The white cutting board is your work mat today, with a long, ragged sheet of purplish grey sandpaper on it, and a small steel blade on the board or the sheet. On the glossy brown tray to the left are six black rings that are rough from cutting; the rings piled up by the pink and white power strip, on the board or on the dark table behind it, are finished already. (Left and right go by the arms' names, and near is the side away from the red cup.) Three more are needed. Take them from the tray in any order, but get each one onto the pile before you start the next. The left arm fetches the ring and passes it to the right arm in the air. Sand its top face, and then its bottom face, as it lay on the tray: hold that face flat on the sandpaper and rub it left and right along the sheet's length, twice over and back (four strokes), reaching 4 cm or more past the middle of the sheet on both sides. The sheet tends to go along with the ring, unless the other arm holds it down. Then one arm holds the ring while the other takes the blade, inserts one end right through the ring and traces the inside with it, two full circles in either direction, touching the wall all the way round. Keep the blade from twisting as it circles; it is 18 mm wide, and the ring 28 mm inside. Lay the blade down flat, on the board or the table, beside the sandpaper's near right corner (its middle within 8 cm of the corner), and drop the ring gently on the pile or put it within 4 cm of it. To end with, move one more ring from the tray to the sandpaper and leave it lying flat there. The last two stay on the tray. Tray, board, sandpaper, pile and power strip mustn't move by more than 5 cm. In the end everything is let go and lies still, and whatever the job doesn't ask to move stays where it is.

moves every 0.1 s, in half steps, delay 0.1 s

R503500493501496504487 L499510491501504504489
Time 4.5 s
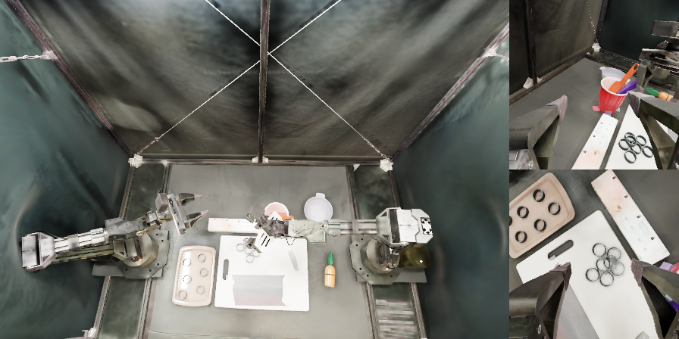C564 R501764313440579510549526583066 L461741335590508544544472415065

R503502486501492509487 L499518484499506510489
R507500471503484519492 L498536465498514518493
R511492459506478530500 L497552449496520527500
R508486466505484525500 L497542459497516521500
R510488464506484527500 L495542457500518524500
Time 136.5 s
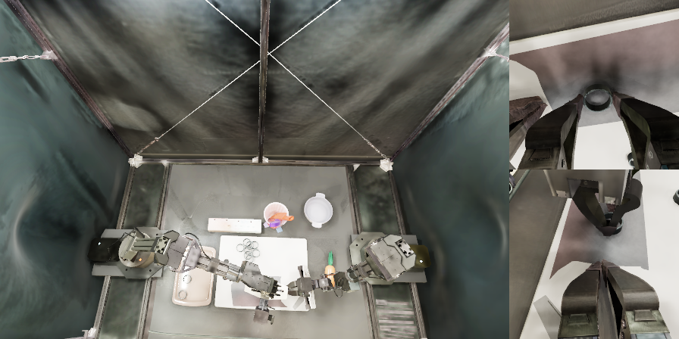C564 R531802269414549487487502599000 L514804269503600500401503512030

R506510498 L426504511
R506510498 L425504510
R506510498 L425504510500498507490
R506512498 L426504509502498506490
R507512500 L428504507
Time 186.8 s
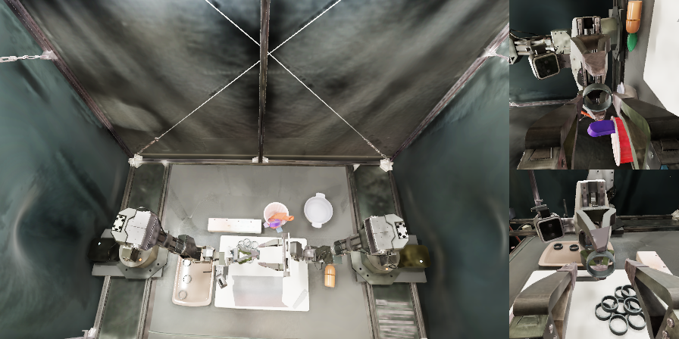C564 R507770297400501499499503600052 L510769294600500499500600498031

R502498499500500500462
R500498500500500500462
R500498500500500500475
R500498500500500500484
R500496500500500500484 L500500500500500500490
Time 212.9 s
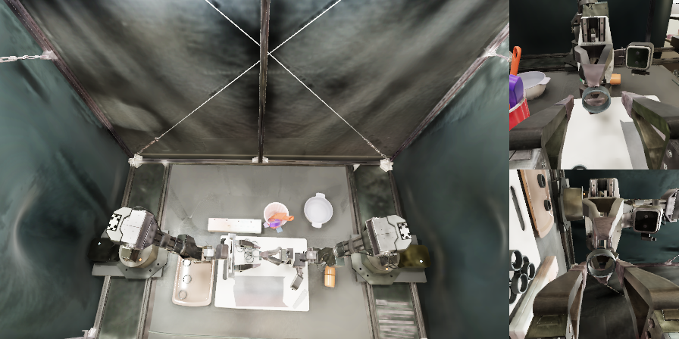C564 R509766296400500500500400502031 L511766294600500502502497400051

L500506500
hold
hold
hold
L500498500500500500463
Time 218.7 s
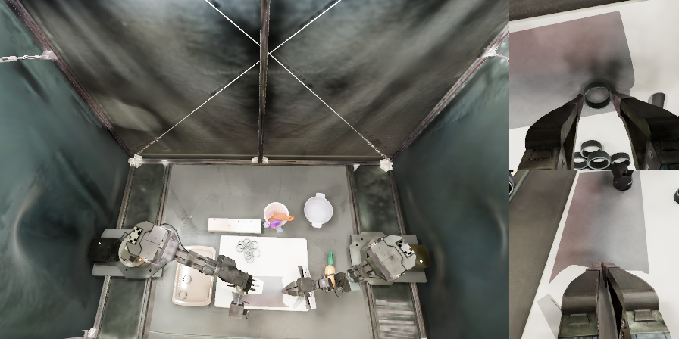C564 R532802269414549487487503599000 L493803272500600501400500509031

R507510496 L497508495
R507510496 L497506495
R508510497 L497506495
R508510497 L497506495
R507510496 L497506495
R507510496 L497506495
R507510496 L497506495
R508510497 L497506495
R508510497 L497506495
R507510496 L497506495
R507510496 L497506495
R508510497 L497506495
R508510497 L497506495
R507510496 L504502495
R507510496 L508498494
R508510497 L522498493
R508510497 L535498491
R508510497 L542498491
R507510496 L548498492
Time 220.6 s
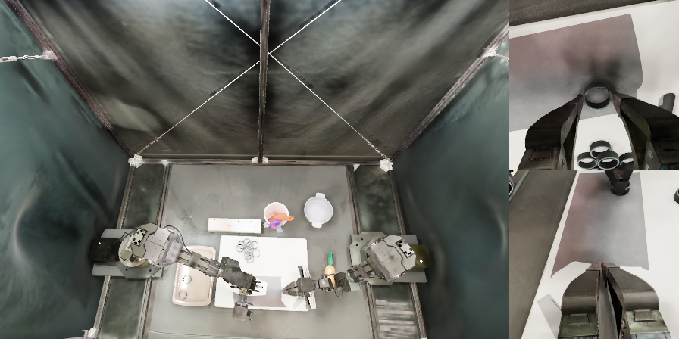C564 R532802269414549487487503599000 L497803271500600501400500510031

R508510497 L549498494
R508510497 L549500494
R508510497 L550498495
R508510497 L551498497
R507510496 L552498499
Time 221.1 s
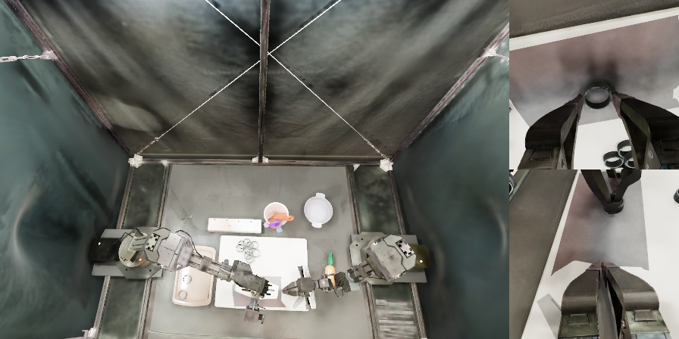C564 R532802269414549487487503599000 L507803269500600501401500511031

R508510497 L551498497
R508510497 L549500498
R508510497 L549500498
R508510497 L500500500500500500490
R508510497 L500500500
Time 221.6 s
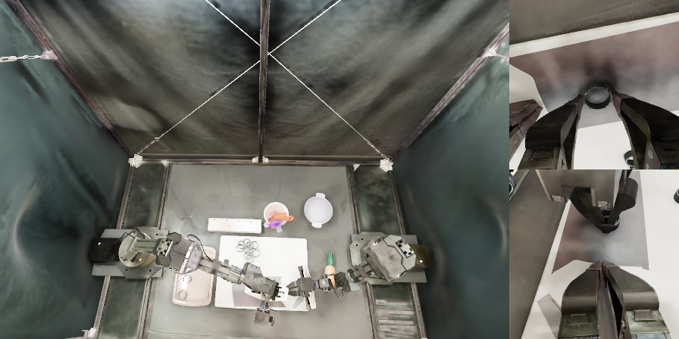C564 R532802269414549487487503599000 L515804267499600501401499511031

R508510497 L494500502
R508510497 L493500504
R508510497 L492500503
R508510497 L498502501
R508510497 L503502501501498504490
R508510497 L514500500
R508510497 L523500499
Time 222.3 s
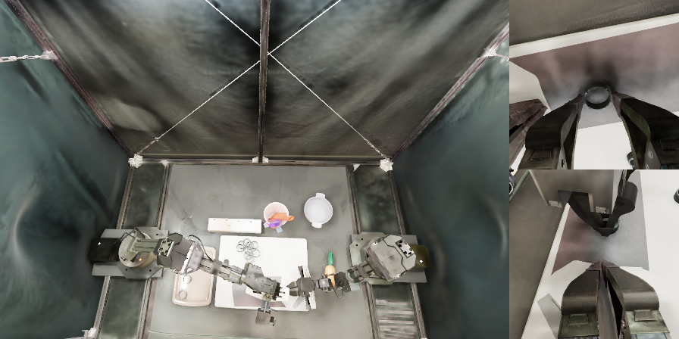C564 R532802269414549487487503599000 L516804267499600501401499511031

R508510497 L532498498
R508510497 L535500498
R508510497 L531500499
R508510497 L524498500
R508510497 L517500503
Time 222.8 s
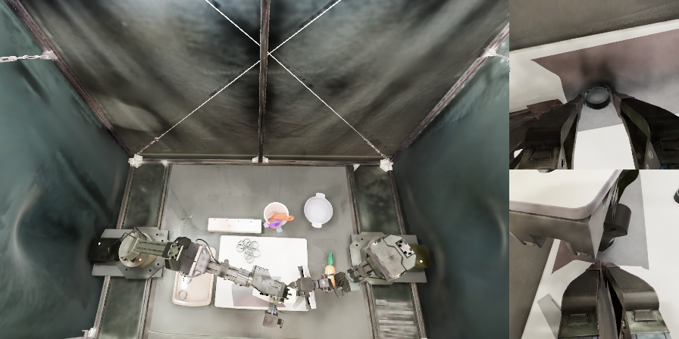C564 R532802269414549487487503599000 L521804266498600502401498511031

R508510497 L511502505
R508510497 L501502504
R508510497 L494504506
R508510497 L481506508
R508510497 L466508511
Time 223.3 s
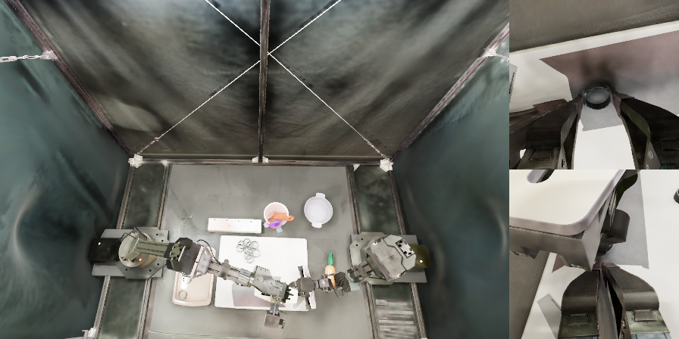C564 R532802269414549487487503599000 L523804266499600501401499511030

R508510497 L447506511
R508510497 L431508512
R508510497 L427508513
R508510497 L423506511
R508510497 L422506509
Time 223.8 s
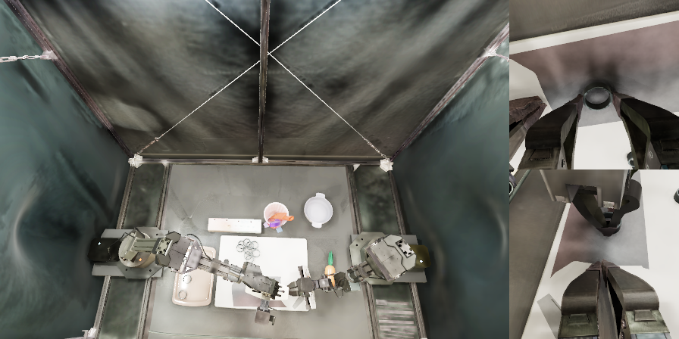C564 R532802269414549487487503599000 L514804268502600501401502510030

R508510497 L421506505
R508510497 L421506505
R508510497 L420506503
R508510497 L423504504
R508510497 L425506503
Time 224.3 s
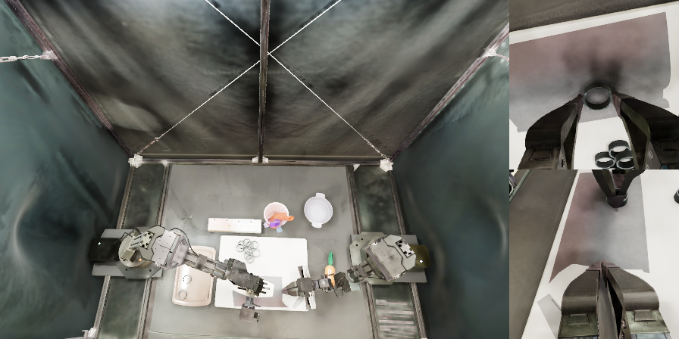C564 R532802269414549487487503599000 L501804270501600501401501510030

R508510497 L435506503
R508510497 L445504501
R508508497 L467500498
R508508497 L483496497
R508510497 L504496495
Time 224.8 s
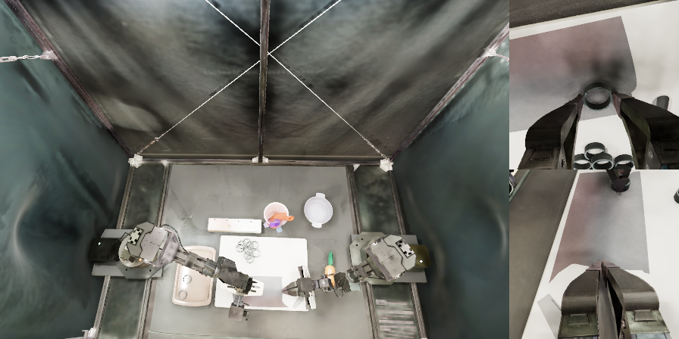C564 R532802269414549487487503599000 L493804271501600501401501511030

R508510497 L522496493
R508508497 L538496492
R508508497 L547496490
R508510497 L549498491
R508510497 L550496493
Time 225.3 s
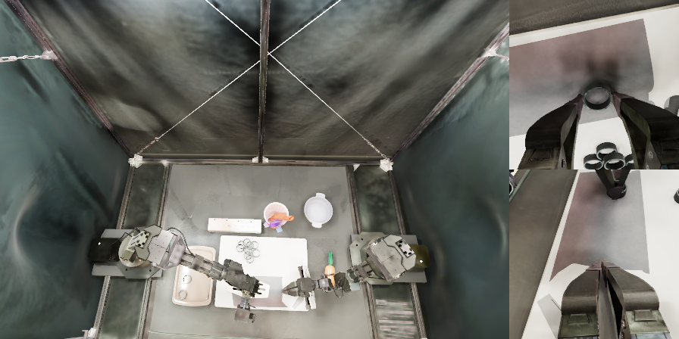C564 R532802269414549487487503599000 L499804270499600502401498511030

R508508497 L552496494
R508510497 L553496496
R508510497 L554496498
R508508497 L554496498
R508508497 L552496499
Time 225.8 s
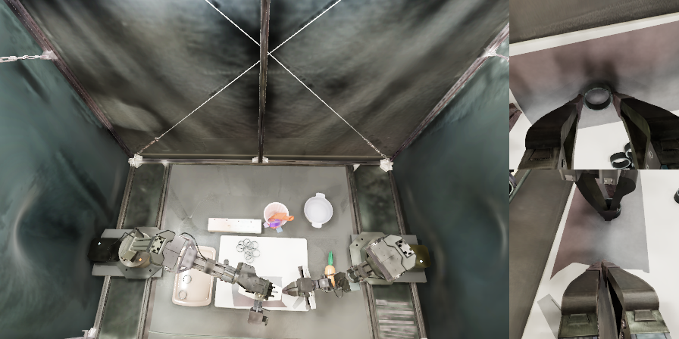C564 R532802269414549487487503599000 L510804268498600502401498511030

R508510497 L547496498
R508510497 L535496498
R508508497 L526496499
R508508497 L524496500
R508510497 L523496502
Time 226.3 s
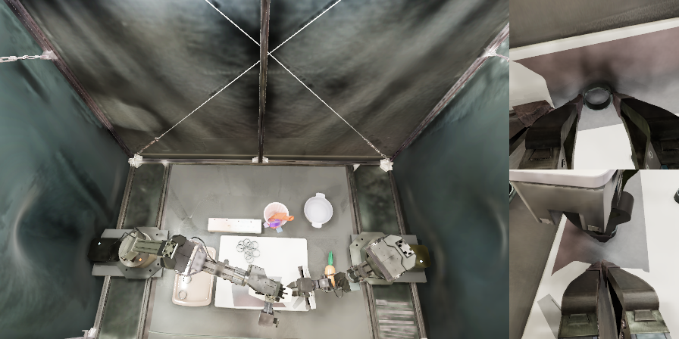C564 R532802269414549487487503599000 L518804267499600502401498510030

R508510497 L520496501
R508508497 L516496502
R508508497 L514496503
R508508497 L517496500
R508508497 L514498503
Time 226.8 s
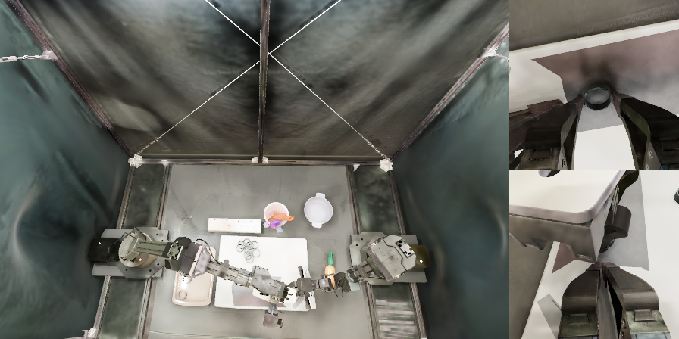C564 R532802269414549487487503599000 L522804266499600502401498510030

R508508497 L508498502
R508508497 L505498504
R508508497 L505500504
R508508497 L503498505
R508508497 L503498505
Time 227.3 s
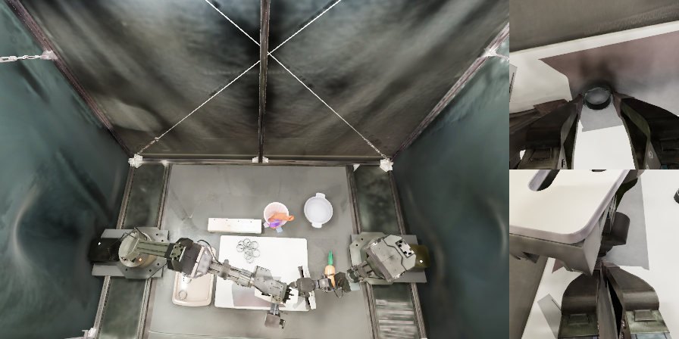C564 R532802269414549487487503599000 L523804266498600502401498510030

R508508497 L503498505
R508508497 L503498505
R508508497 L503498505
R508508497 L502498503
R508508497 L502498503
R508508497 L502498503
R508508497 L502498503
R508508497 L502498503
R508508497 L502498503
R508508497 L502498503
R508508497 L498500504
R508508497 L493500504
R508508497 L478504507
R508508497 L463506510
R508508497 L447504511
R508508497 L433506511
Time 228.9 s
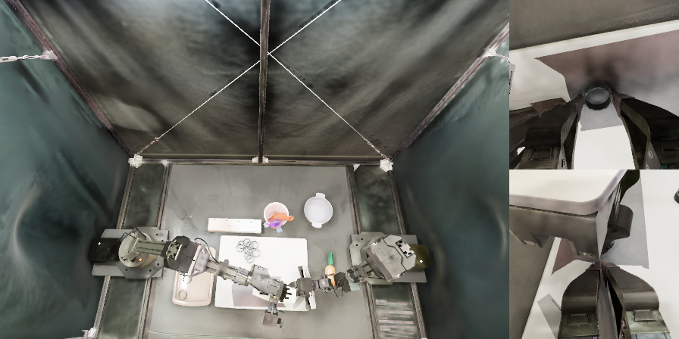C564 R532802269414549487487503599000 L521804266502600501401502510030

R508508497 L425504510
R508508497 L422506506
R508508497 L422506506
R508508497 L420506503
R508508497 L419506501
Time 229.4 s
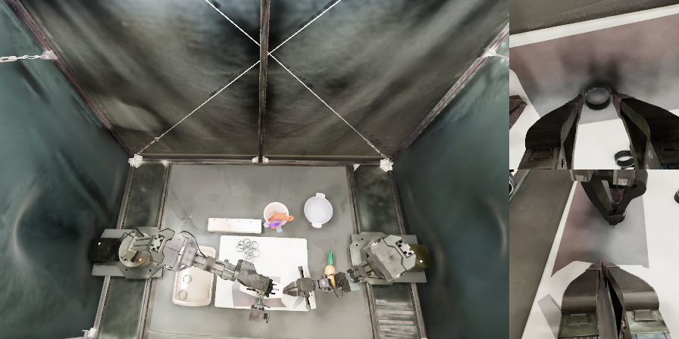C564 R532802269414549487487503599000 L511804269502600501401502510030

R508508497 L419504501
R508508497 L422504499
R508508497 L425504500
R508508497 L434504499
R508508497 L443504497
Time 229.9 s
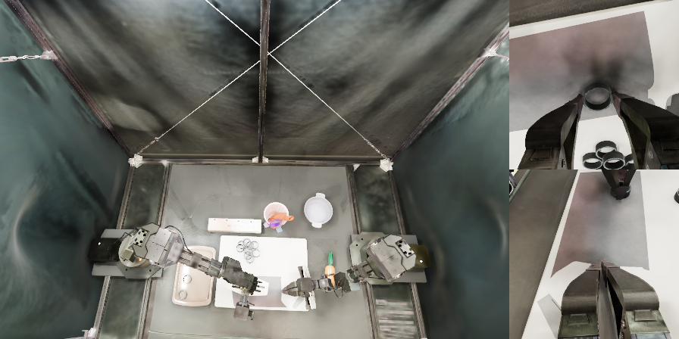C564 R532802269414549487487503599000 L497804271501600501401501510030

R508508497 L459504496
R508508497 L471504496
R508498497 L477492494
R508486497 L478482493
R509474496501496494500 L483468497499500498490
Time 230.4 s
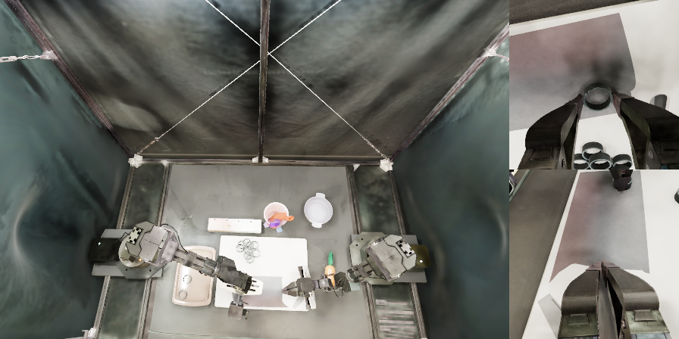C564 R532802269414550487487503599000 L492804272500600501401500510030

R508460497501496494500 L492454498495500489490
R510460501502492489540 L502456506490498475490
R515468504502490482540 L507466514488496465490
R519476507505486475530 L509472520487496458490
R520478508508484473510 L511476524487496456490
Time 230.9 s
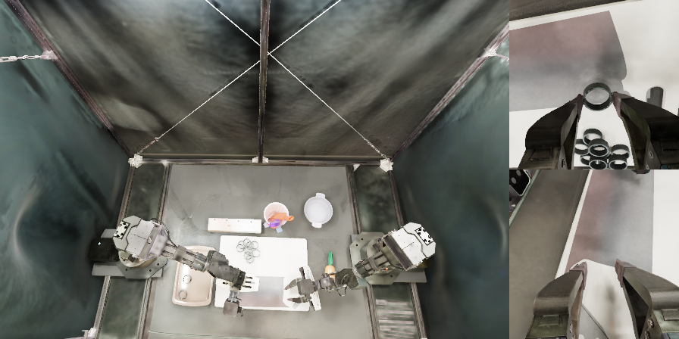C564 R536797267422560482479503598035 L493798273515599496402516509030

R515478504509480474500 L512476525489496455490
R510476501510480476500 L511478524489496455490
R508478502514480478500 L511478527490494453490
R508480502514480478500 L512478528492494455490
R508482502514480478500 L513478527493494454490
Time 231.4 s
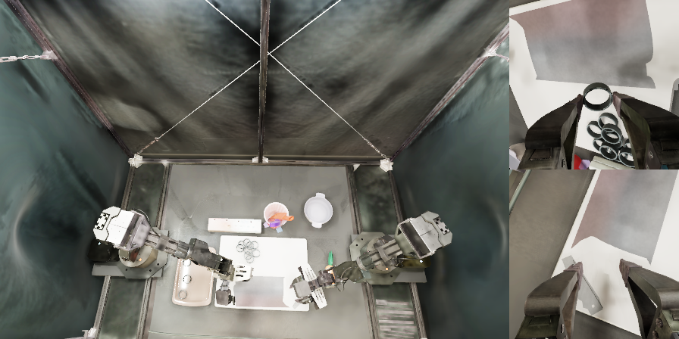C564 R541795267440576477465501594040 L497793278545588489411546504030

R507482503514480478500 L512478528493494454490
R504482502514480478500 L513478527493494454490
R502482503515480480500 L512478528496494455490
R502486503517482479500 L514478532498490453490
R504490502517480479500 L512478533496486455490
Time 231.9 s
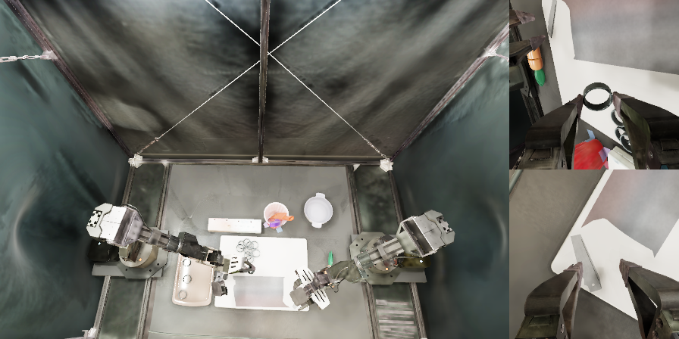C564 R545794266463590479448498585040 L503787284576563487436577500030

R503492501517480479500 L511482534497488456490
R504492499517480479500 L510486537500490457490
R503492498519480478500 L511486534500492457490
R504494495517480479500 L508488530502492460490
R499492496510486486500 L503496519501494473490
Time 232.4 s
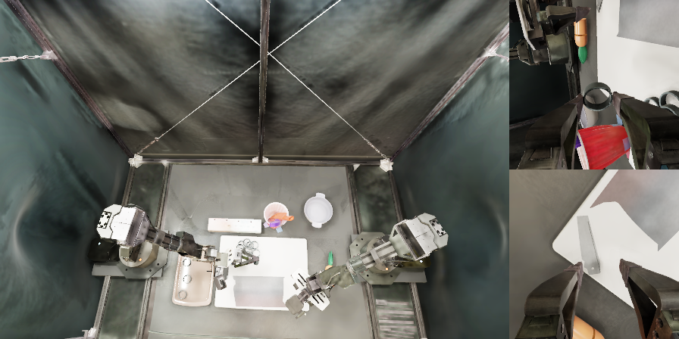C564 R548794267484598489436498577040 L508780292595531493468595495030

R497492495508488490500 L502498513502496477490
R495492496508490490500 L502500513501496480490
R495492496507490493500 L500500514502496482490
R497492495507490493500 L501502512502498484490
R494492494502492496500 L497504507501498490490
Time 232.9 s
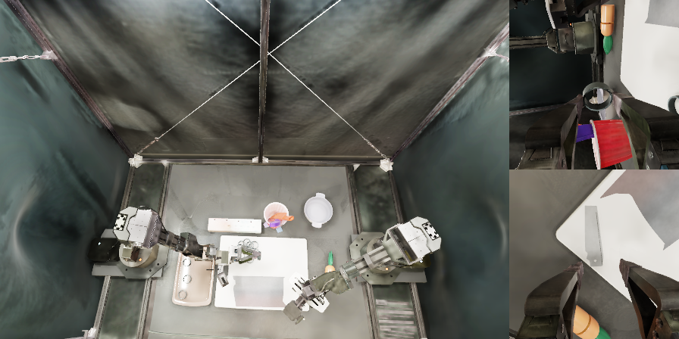C564 R550794267495600496429499571040 L511777296599513497487599496030

R492492496502494496500 L497502507501498490490
R492492496504494495500 L499500506501498487490
R495492496504492495500 L500500507500498486490
R494492494503494498500 L501500504499498491490
R491490494
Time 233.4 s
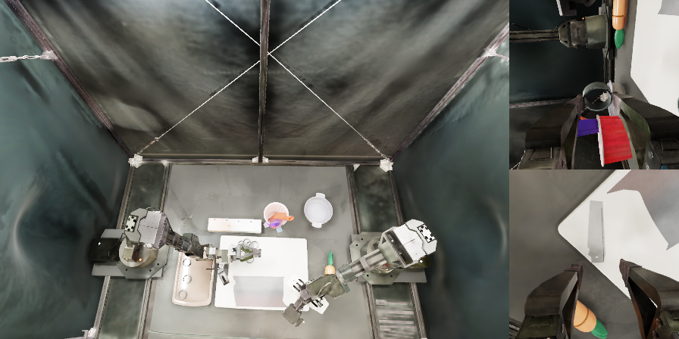C564 R550794267502600501426501567040 L511777298600503499497600498030

R489490495 L499504498
R491492497 L501504497
R489490495 L501504497
R492492496
R493494497
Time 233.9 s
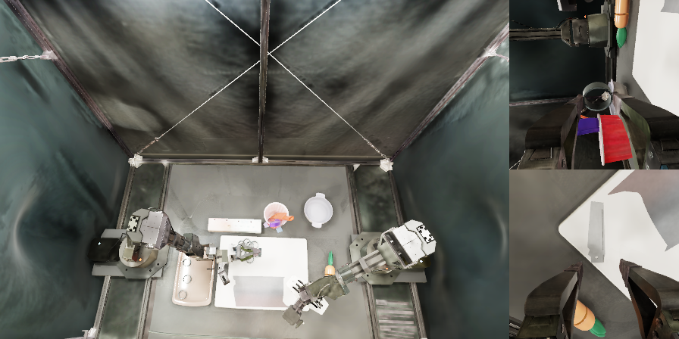C564 R550794266502600501425500566040 L511777298600502499498600498030

R497496499
R497496499
R498496501
hold
hold
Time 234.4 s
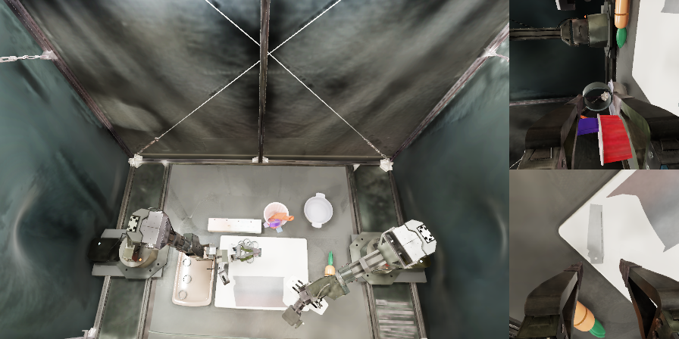C564 R549793266501600501425500566040 L511777298600502499498600497030

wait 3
R500506500
R502512499
R502522499
R504534499
R510544501
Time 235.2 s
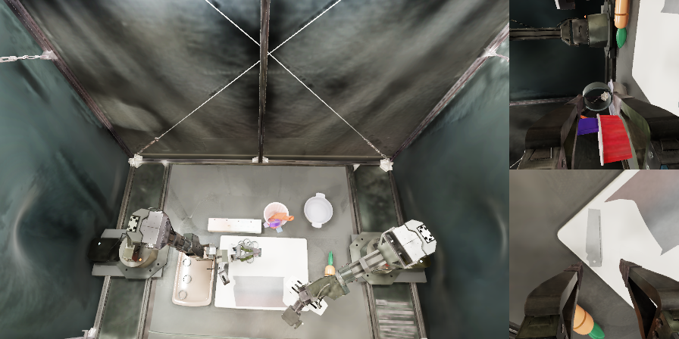C564 R548793265499600500425500566040 L511777298600502499498600497030

R512548499
R512546499
R512544499
R513534501
R513524501
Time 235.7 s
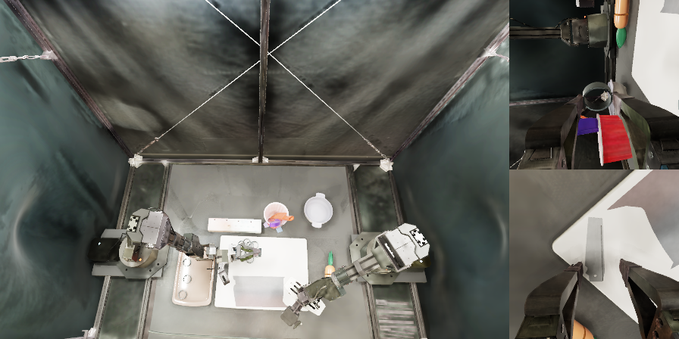C564 R548801265499600500425499566040 L511777298600502499498600497030

R513516501
R513512501
R513512501
R513510501
R511510502502500496460
R511510502502500496460
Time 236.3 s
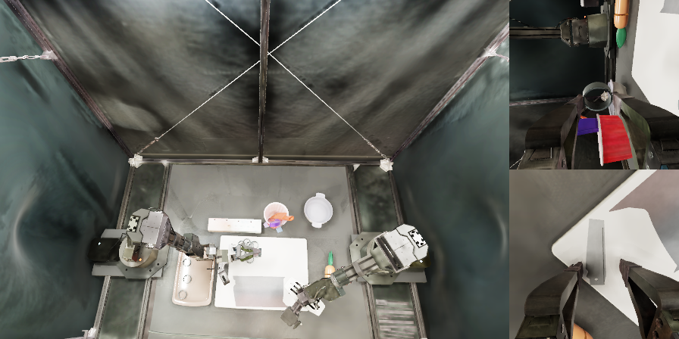C564 R549802265499600500425500566033 L511777298600502499498600497030

R507508503501500497474
R504508507501502497484
R503508505501500497484
R503508505501500497484
R503496508
R502484506
R501466512502504499490
R493448514500508500490
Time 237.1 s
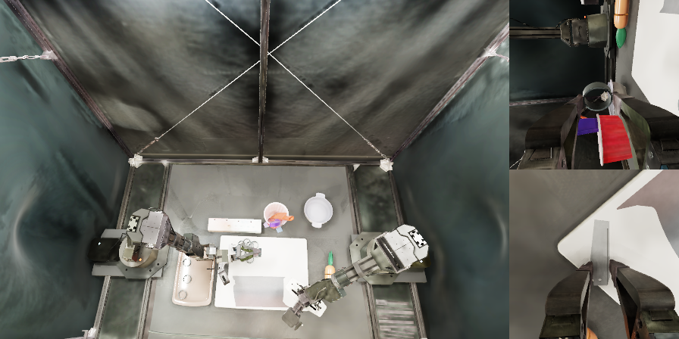C564 R550802265502600501425501566017 L511777298600502499498600497030

R475442531499522503490
R464446546499534503490
R456448561499544503490
R453448566498546504490
R464462543499532506490
